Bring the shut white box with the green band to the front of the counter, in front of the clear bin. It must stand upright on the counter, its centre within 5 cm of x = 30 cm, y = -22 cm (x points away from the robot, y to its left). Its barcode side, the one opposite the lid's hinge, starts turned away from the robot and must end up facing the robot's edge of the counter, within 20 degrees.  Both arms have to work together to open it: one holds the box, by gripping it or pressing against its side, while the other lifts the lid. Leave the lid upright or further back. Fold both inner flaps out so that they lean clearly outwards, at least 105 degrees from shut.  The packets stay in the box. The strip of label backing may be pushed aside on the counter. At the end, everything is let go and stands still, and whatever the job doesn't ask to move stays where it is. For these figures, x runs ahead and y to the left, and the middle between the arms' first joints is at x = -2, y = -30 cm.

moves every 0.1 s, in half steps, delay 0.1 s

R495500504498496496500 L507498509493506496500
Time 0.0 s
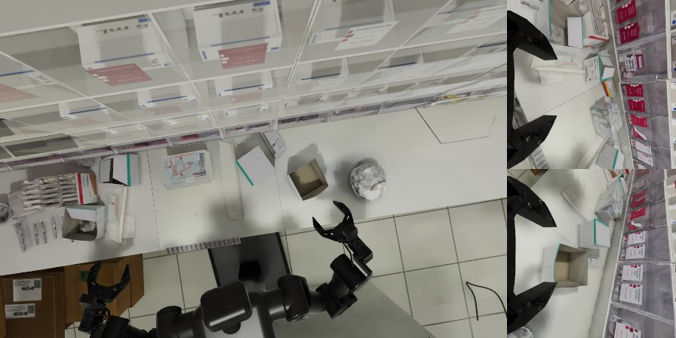C588 R571811225449558563579503561103e585821126 L361809170510557582599504485104e396820076

R493500508498494492500 L512498514486512492500
R486500515495488485494 L526494531470526484491
R481500521492484482494e560448521 L535492544458536477491e349372532
R474500529490478473488e577426539 L540486554450546475485e340336566
R472502532487474467490 L541486557442548473489
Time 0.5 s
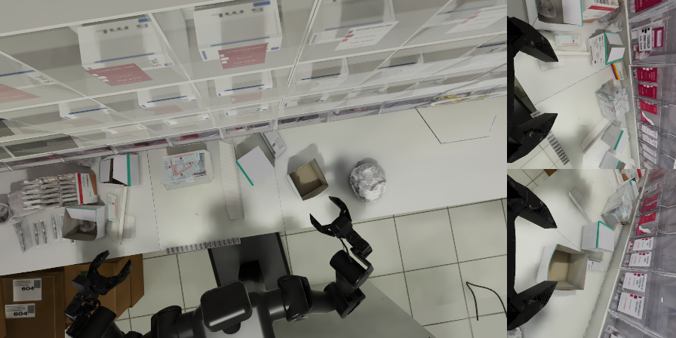C588 R568811229450566556572497569099e594813131 L369808177536570562592482466096e375802082

R465502535485470466486 L549486563442548473485
R464500537486470464490 L553484568445546475489
R466500538486470464486 L570482574458540485482
R466500538486468464490 L586482579468534491486e513294652
R465502540487468467485 L617496581486524501480e525372631
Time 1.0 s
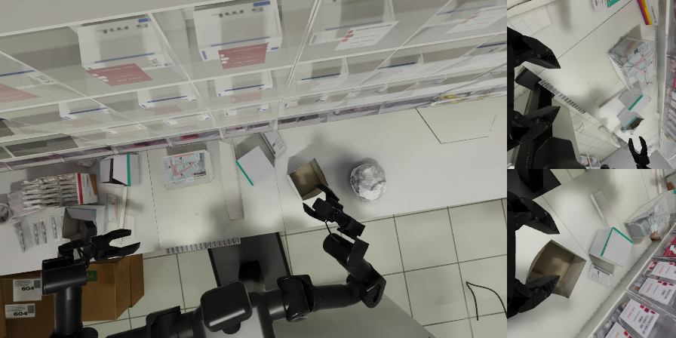C588 R559810238461585536549486586080e609790151 L386804193569572509564444448073e355758109

R462502540487470467489 L632520571498514511486
R462502545489470471483 L635514551516506512483
R460502548490468473487 L633510546529500517488
R460506553492468482480 L631508542534498518485
R459508555495468485486 L628510543534498518489
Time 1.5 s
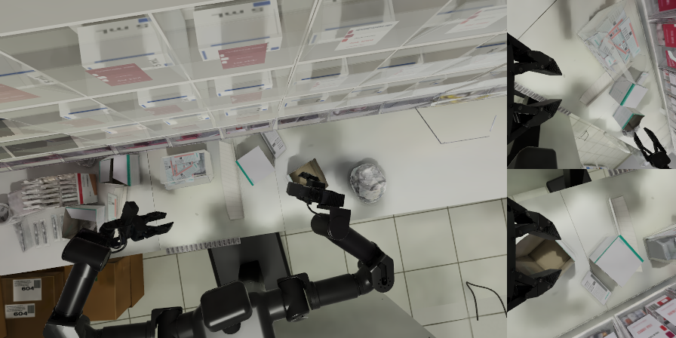C588 R548811249476596518518487597059e609764173 L419806211562577515567458439048e360741128

R459516555496470495479 L626516546529498517485
R456520555497472505484 L625520548525498517489
R460526553498478515478 L622526553519498518485
R461528551498480522485 L620532557516500516489
R465530547499482525481 L615540565510504515485e578478620
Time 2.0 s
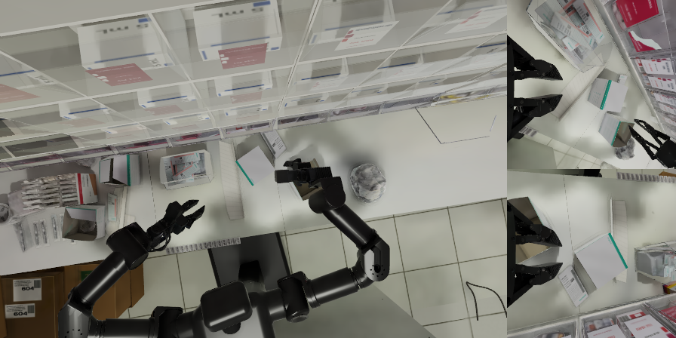C588 R535814263468594509492487599031e601751185 L450809227548579538575485436028e368733143

R468528546501484526487 L613546569504504514489e594488625
R472526539499486525486 L608544577502502513487
R477526535499488521491 L602544574500502512492
R481522528500492516493 L587536565501502510493
R485520521499492513500 L572532554501502510500
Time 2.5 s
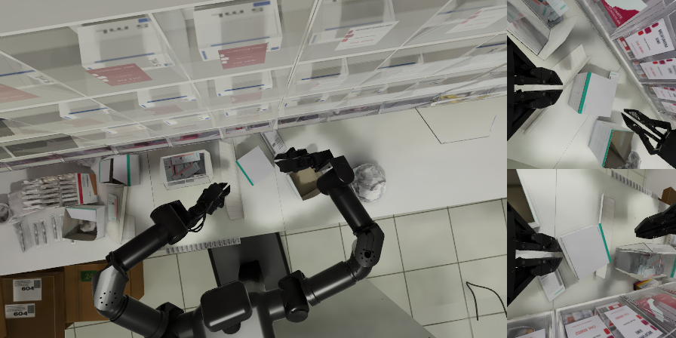C588 R527819273447585504481483597009e596753193 L476818246540582542576497435008e391730169

R490514517499494509493 L551522539500502507493
R493512512499498506495 L536516526e536524530
R495504504 L517508510e511522516
L508504502
hold
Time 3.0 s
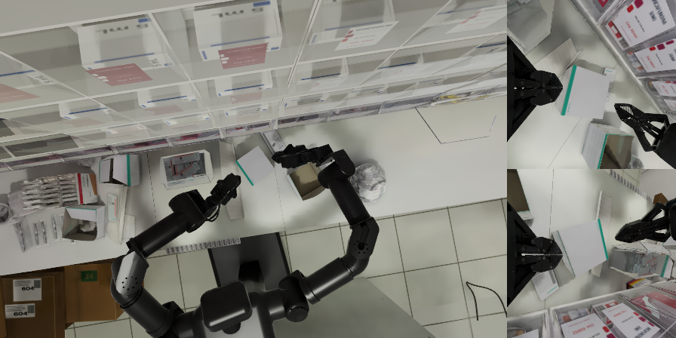C588 R524822276441581502478482596000e593754197 L485822253537583541575500434000e403734179

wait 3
R495518509 L504520505
R489536514 L508538507
R485560510 L510560503
R484572507498498499500 L510572506
R489564498 L508566502e501558522
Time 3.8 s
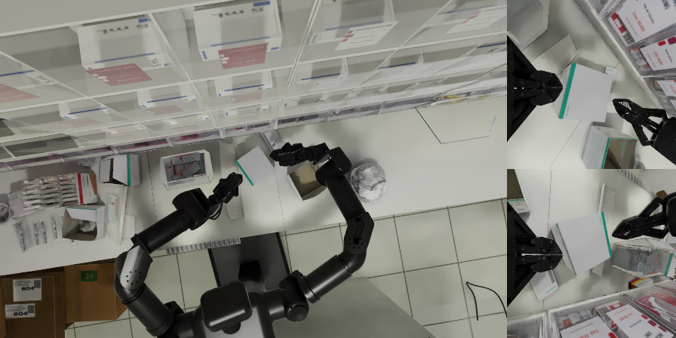C588 R522829279441580502479481596000e590756200 L487829255537583542575500434000e404738181

R496552495 L504552500e497556517
R495530492 L509528501
R493516491 L508514502
R492504490 L510502506
R492502490 L512500507
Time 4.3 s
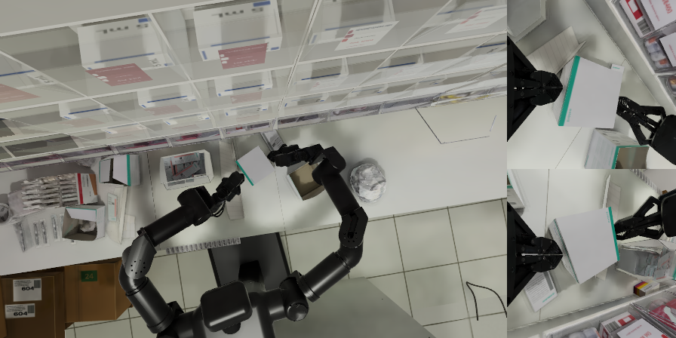C588 R520838278441581502478482596000e588759202 L489838256537583541575500434000e405747184

R490498489 L514496508e505520508
R483496485 L516492509e505524508
R483480485 L517476507
R481466484 L515460506
R482448487499494502500 L516438509
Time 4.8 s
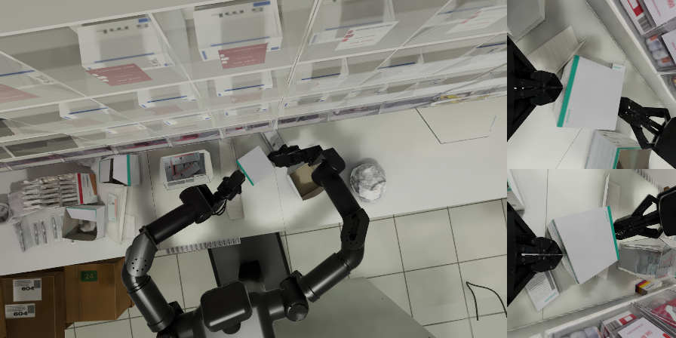C588 R520836278442582503480482596000e589758201 L489838256535585540575500434000e406749185

R481438489 L513426513
R481442489501494503500 L512430514505498496500e496486495
R482452487501494503500 L512440512505498496500e495494497
R482474487 L514462511503500495500
R480488486499494502500 L513476510
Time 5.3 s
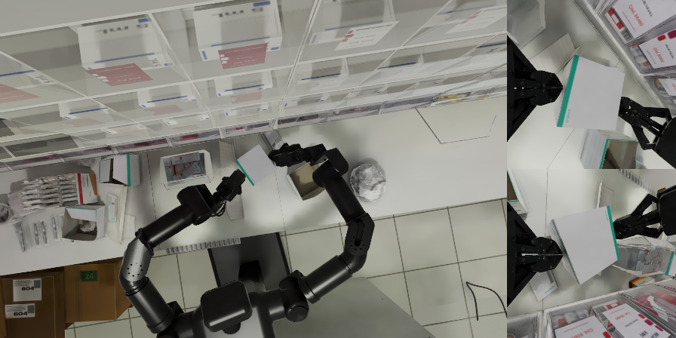C588 R520825278442582504480482596000e591755199 L489827256534585540575501434000e405745184

R481494484499494502500 L514482508
R481494484499494502500 L514482508503500495500
R483496485498494503500 L514482508503500495500
R483496485498494503500 L514484508503500495500
R483496485499494502500 L516482509503500495500
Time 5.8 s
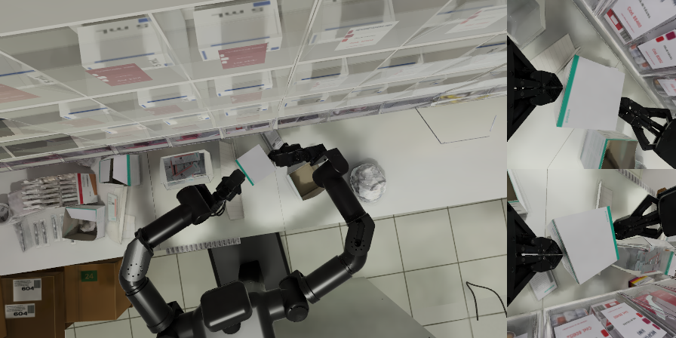C588 R520825278442582504480482596000e591754199 L489827256534585540575501434000e405745184

R483494485499494502500 L516482509503500495500
R483494485499494502500 L514484508505500496500
R481496484498494503500 L515484506503500495500
R481496484498494503500 L515484506503500495500
R483496485499494502500 L517482507503500495500
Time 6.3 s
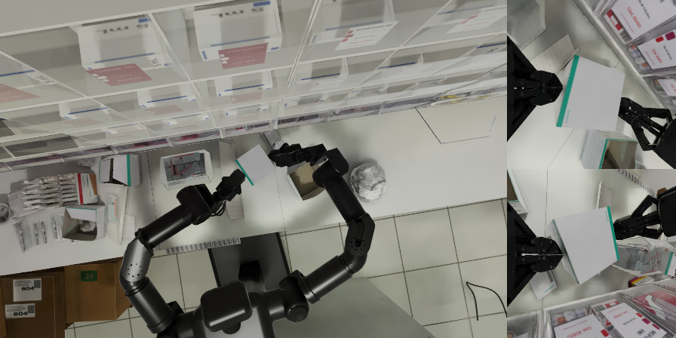C588 R520825278442582504480482596000e591755199 L489827256534585540575501434000e405745184

R482494487 L516482509503500495500
R482494487499494502500 L516482509503500495500
R482496487498494503500 L515482506503500495500
R482496487498494503500 L515482506503500495500
R483496485 L515484506503500495500
R483494485 L515484506503500495500
R483494485 L517482507503500495500
R483494462495502501500 L513482489503504495500
R484494440490508501500 L511484474503506495500
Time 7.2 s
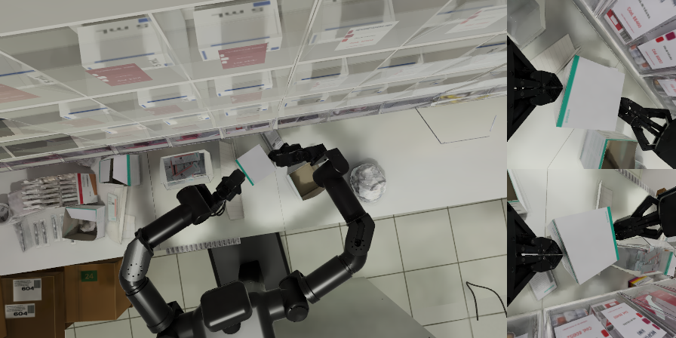C588 R520825277442582504481482597000e592755198 L489827256534585540575501434000e405745184

R480492416485516503500 L502482462503512495500
R478492403479526504500 L496480456503518495500
R471490395479526504500 L490482454502522497500
R469488396482524503500 L486482457502524497500
R455486383491514504500 L475482455502532497500e448500470
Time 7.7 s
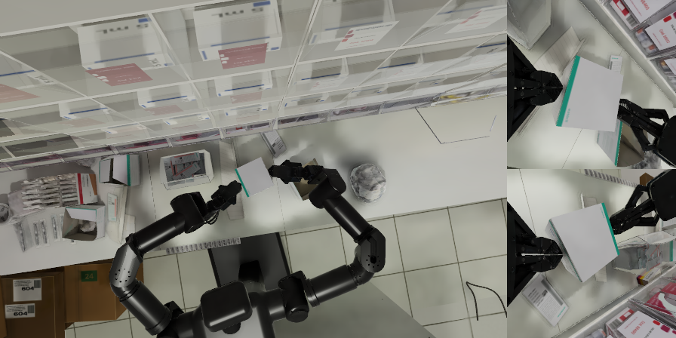C588 R520826259444583506507497600000e602757186 L485827244540585534564501423000e396744179

R446486371498504503500 L466480452504540498500e442502464
R439488378499500502500 L467482462508544498500
R439486394499500502500 L473482468512548500500
R435486406501500503500 L476482470512552500500
R432488411501502503500 L478484466510554499500
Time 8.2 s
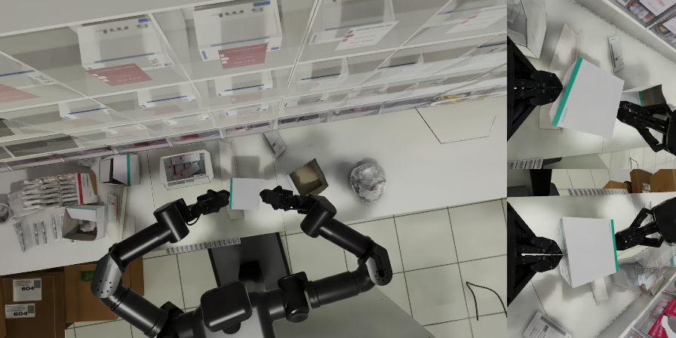C588 R510826234446584510518500598000e607761177 L472826235546586522531508405000e383744171

R429488416502502501500 L478486466510554499500
R426488424502502501500 L479490464510556499500
R421486433503502502500 L477492463510558499500
R415486443505504503500 L473494463508556498500
R416486453500516504500 L474496466508552498500
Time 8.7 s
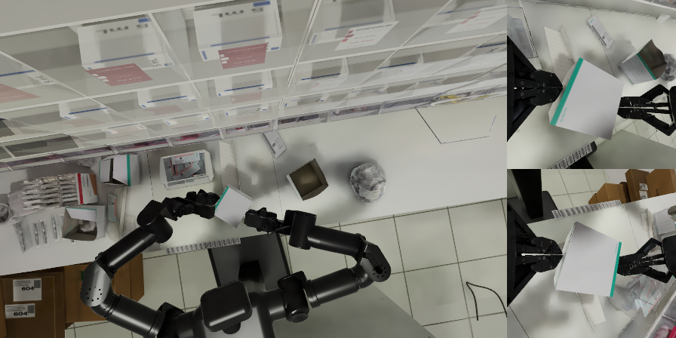C588 R494826212448585511523502597000e602754184 L461824231550586509483520403000e375745163

R419488459492526505500 L475500467506548497500
R422490468487536506500 L475500467504548498500
R421492469483544509500 L475500467504546498500
R424494476482544508500 L479502469506544497500
R426494480483542506500 L481502470505542496500
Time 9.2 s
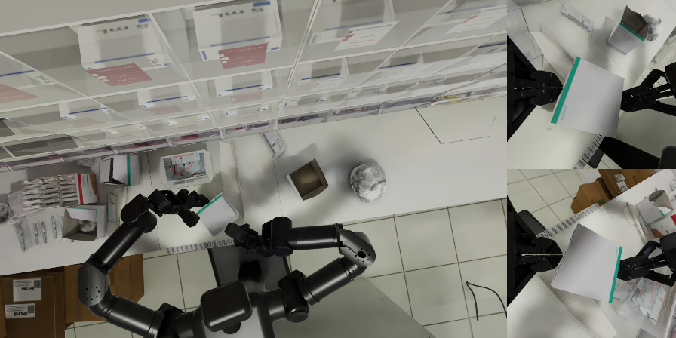C588 R475825198449585513550517585000e587744199 L450824228550587497447527420000e371750161

R428494485487538506500 L481504473504538498500
R426496487488536509500 L483506474504538498500
R426498487488536509500 L483508474504538498500e507532516
R427498490488536509500 L483510474504536498500e507534516
R429504491488532509500 L486520473503534495500
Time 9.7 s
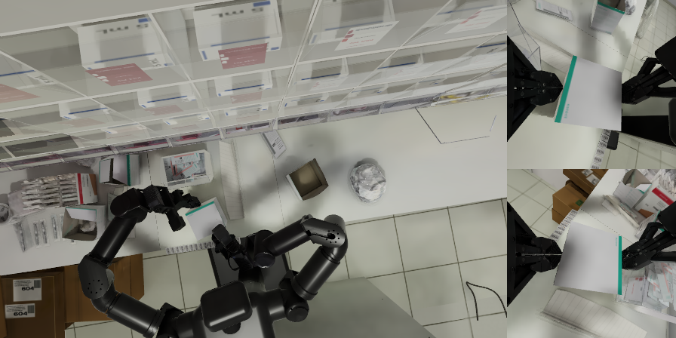C588 R459827190451586516574531559000e566744212 L442824225547588488425532442000e372756163

R429512495488532509500 L487528474503534495500
R447522503491526507500e422552526 L492538479502526497500
R462530510494520506500e446550517 L500544481499518497500
R476528516497512505500 L505540484498512496500
R487524518501508503500 L508532486497508498500
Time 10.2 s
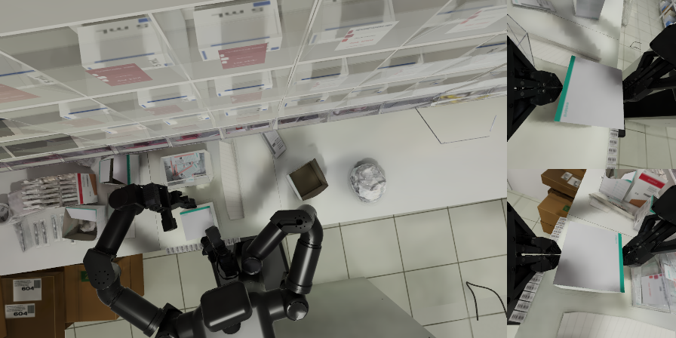C588 R447833185451586517583539541000e545754220 L437832223545587482416535459000e375763167

R493512517503506502500 L509522493
R495506509503504502500 L507514500
R499506502 L504510505
R501506494 L503508506
R502504492e496516502 L502504504
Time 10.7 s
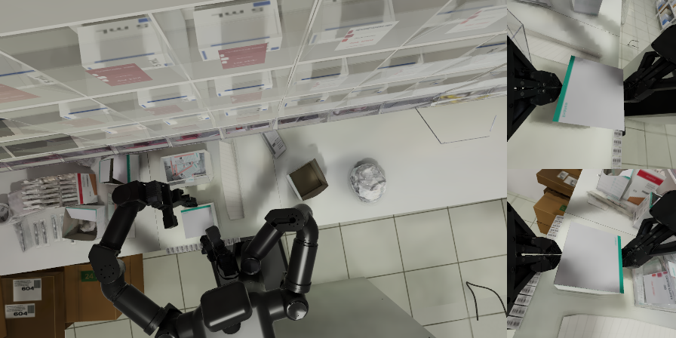C588 R446836186451585519583539539000e542757220 L438836224545587480415535461000e377766170

R502502492e502514501
hold
hold
hold
R498498499503496499500 L499482502
R497498498505490499500 L497462505
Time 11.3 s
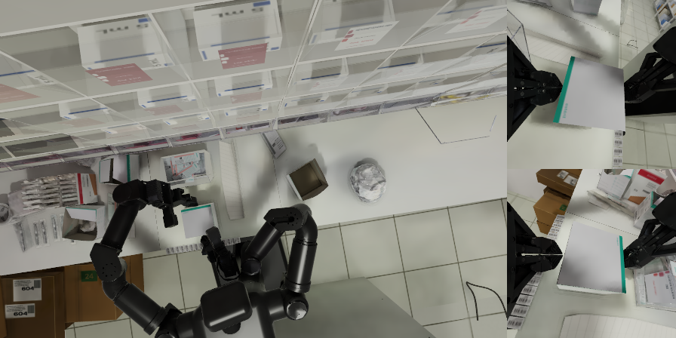C588 R446836185451585519583539540000e541758220 L438836224545587479415535461000e378765170

R494496499511482497500 L490430508499494502514
R491496499515476497500 L484408507498488503508
R489496498519474495500 L473438491489476510525
R491496499518472492500 L468480476479464516520
R489496498519470495500e494474494 L464504463475460518536
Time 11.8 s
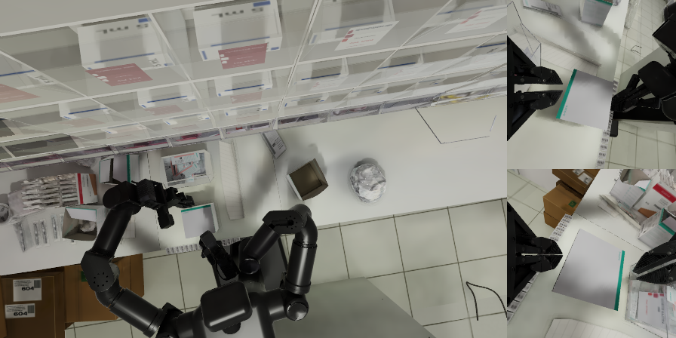C588 R445836183451585519575530558000e540752220 L435821224544587479420528447017e374757166

R488494500519470495500e494476494 L466506464476460516527
R490496497518470492500 L467508465476460516539
R487492499519470495500 L467512465476460516527
R487492499519470495500 L481536473485474510520
R489496498519472495500 L491560483492488505508
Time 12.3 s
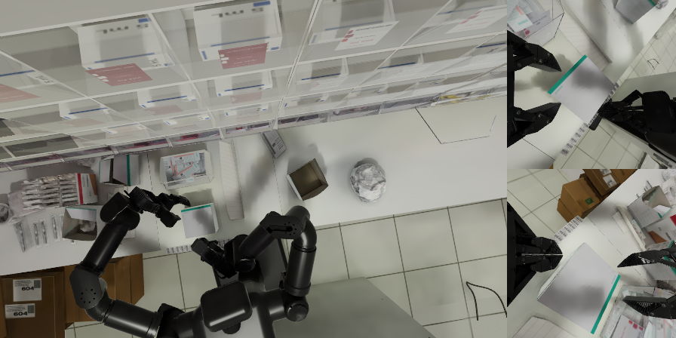C588 R443835182450584519557515581000e537745218 L427825216540588476442504419067e368752157

R489494498517474494500e488482493 L497560489495496501500
R492498498516474493500e490486494 L501546491
R489494503513480498500 L502524497499500502493
R492496505510484499500 L500510496499500502493
R494498510505492499500 L503502499500500500487e498508496
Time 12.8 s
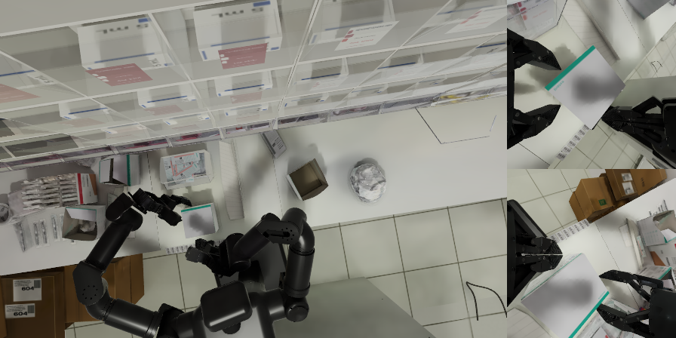C588 R440834182449584520538502592000e534740216 L426835214539588474445500416069e367755157

R496500514 L501500498500500500491
R498500520e511508504 L502502497500500500491
R498498522e516510505 L502502497500500500495
R494486518 L500502496
R494474515 L501504494
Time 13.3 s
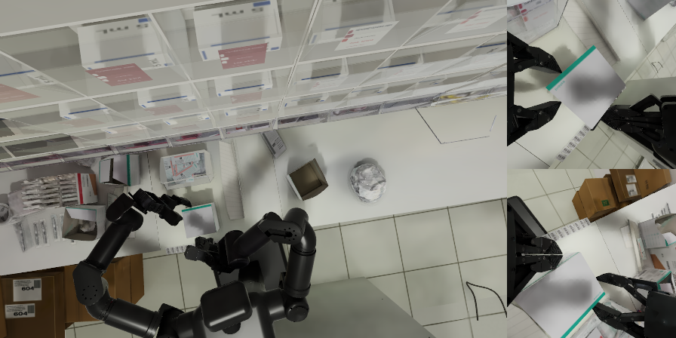C588 R440834184449584518535501594000e536739216 L427835214539588475446501416059e367755156

R494468515 L501504494
R494468515504504505500 L503504495
R494468515505508508500 L503504495500502500495
R495468516507510509500 L503506495500502500505
R497466517506508510500 L501506494
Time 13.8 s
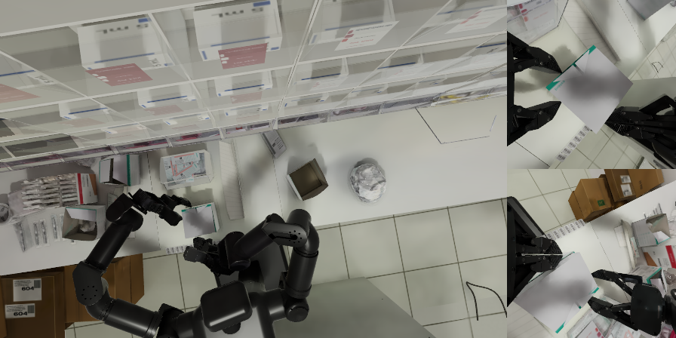C588 R439827185447582521538501592000e538737215 L426835214539589475445501416058e367755156

R497466517506508513500e524508503 L501506494
R496462523508506514500e528508503 L501506494497500501504
R496464519505502512500 L501504498
R494458529506500513500
R492454537506500513500 L501500503
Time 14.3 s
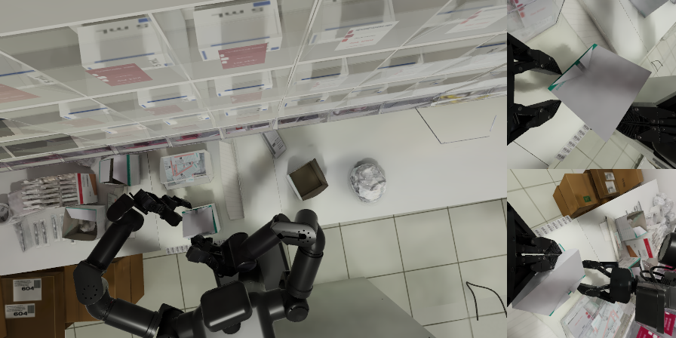C588 R438818190439574528543500590000e545737215 L427836213539588474445500417053e367756156

R492454549506500510500
R489454558506500510500 L501502503
R486456566505500508500 L501502503501500498507
R487462569504498505500
R485468572502496504500 L499500502
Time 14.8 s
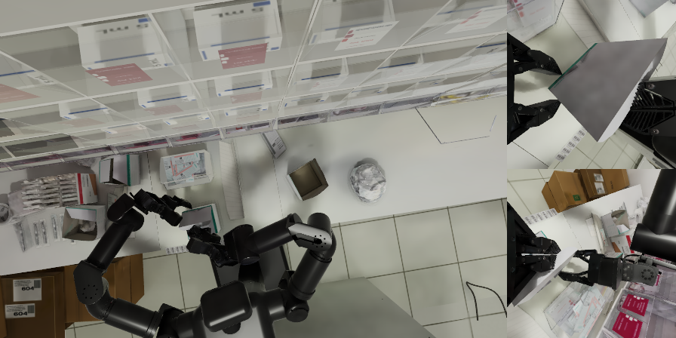C588 R435807203433568530541500591000e554735213 L427837213539588474445500417051e367756156

R486474575502494501500 L499500502
R490486573502494501500 L499502502500500500507
R491492567502496501500
R494500550500496500500
R494502538500496500500 L500502500
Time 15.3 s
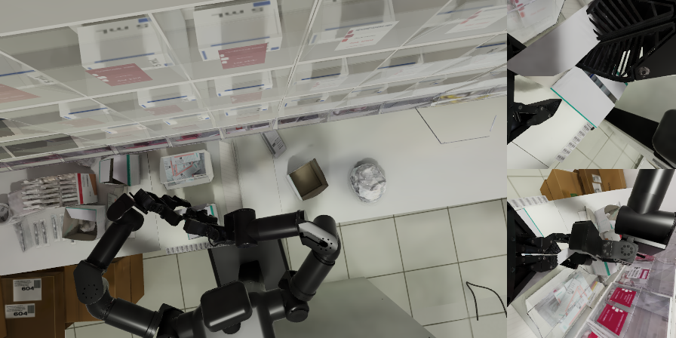C588 R432802219430566527536500593000e558733211 L427837214540588474445500416049e367756157

R499504521
R502504508
R501504498
hold
hold
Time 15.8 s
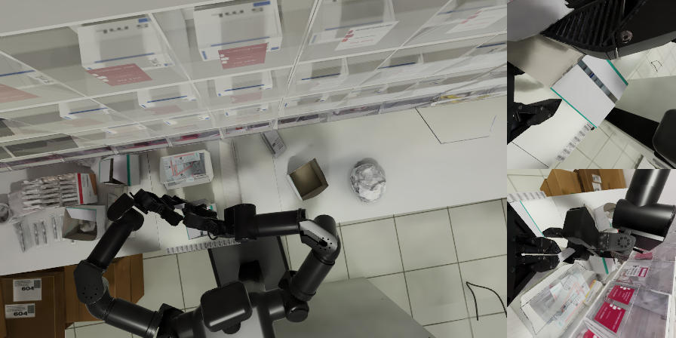C588 R431803223430566526535500594000e558734211 L427837214539588474445500417048e367756156

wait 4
R509508489499494497500 L486498501500500500514
R520516477500490496500 L474496501
R535526460500484496500 L457492502500496500505
R545534448499478495500 L450490503
R550538443497476494500 L445482498498488499495
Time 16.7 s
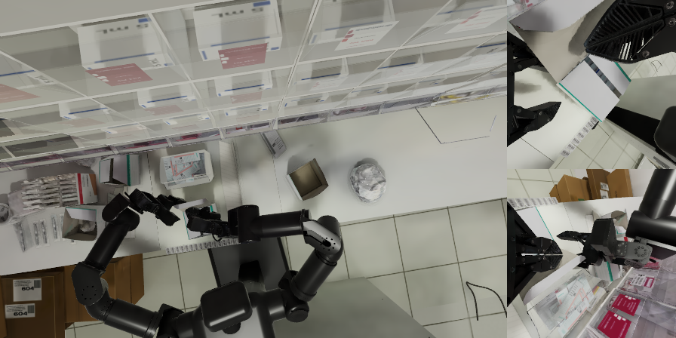C588 R436807217429568519525499597000e562735210 L421836214540588474445500417059e365757154

R550538443497476494500 L447476492499482497500
R550538443499478495500 L448468486499474495492
R550540443499478495500 L453464481498470492493
R533548459499486495500 L453462481498468492490
R517556480498494496500 L454462480498468492493
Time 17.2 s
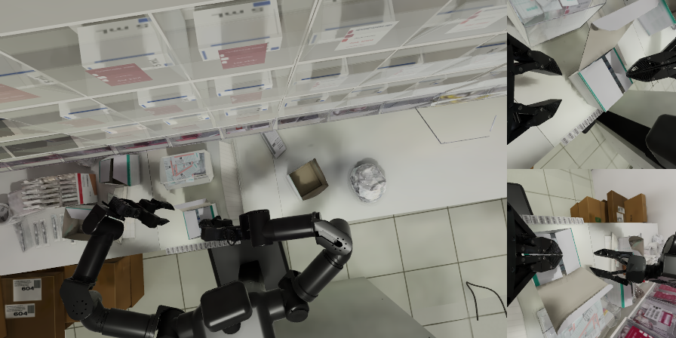C588 R448817203431572504505499600000e571739209 L409829211548586481463501407049e360757142

R506550490 L457462479498470492489
R502542492 L457462479500470493492
R492528493 L462462478501468491488
R485520494 L467462474501466491492
R474506494 L472464469501466491487
